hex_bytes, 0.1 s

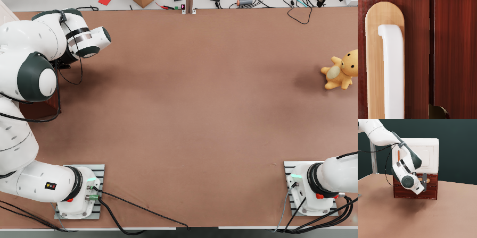R -643 873 554, -91 35 -22, 34 94 9, 16. Camera 1029, -2 95 31, 100 2 0

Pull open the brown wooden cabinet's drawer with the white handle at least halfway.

7FF841754800800800FFE
